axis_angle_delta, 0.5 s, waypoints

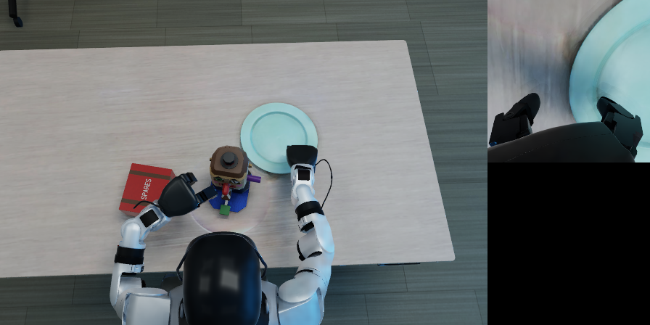R 376 -189 29, -10 1 -99, 98 19 -10, 70, tips -13 42 132, -18 123 131, -47 40 57. L 266 53 169, 39 -50 -77, 16 -79 60, 31, tips 3 65 123, 4 104 129, 45 46 56. Camera 28 -32 1064, 34 -1 -94, -1 -100 1

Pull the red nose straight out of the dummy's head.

right position: 0.6 -0.3 0.4; rotation: -0.69 -0.72 -0.05 1.4; gripper: 6.6; index: 0.0 0.1 0.0
left position: -0.2 -1.9 -1.4; rotation: 0.74 -0.63 -0.23 24.3; gripper: 2.7; thumb: 0.0 -0.1 0.0; index: 0.0 0.1 0.0
